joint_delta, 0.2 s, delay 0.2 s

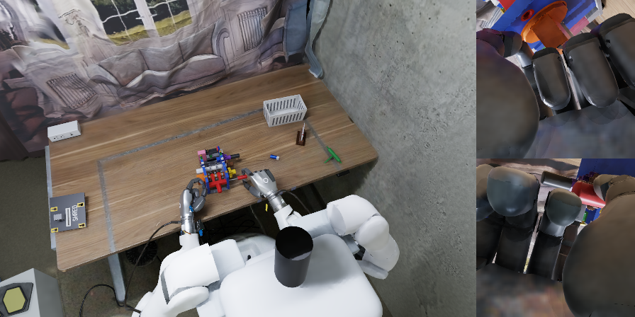R joints -81 -31 -31 -106 -66 -19 -38, 432 -85 70, 72 31 -62, -70 28 -66, 12, tips -44 -155 228, -44 -177 229, -8 -128 156, 13 -124 144, 20 -139 139. L joints 63 35 43 -78 6 -41 45, 449 84 97, 44 -90 -6, 90 44 -1, 0, tips -43 167 216, -45 171 217, -16 144 139, 0 148 130, 17 150 127. Camera -195 170 1238, 52 -19 -83, -34 -94 0

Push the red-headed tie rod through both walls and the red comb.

R511517484506485490508488t499501500i500500500m500500500 Lr500500500l500500500
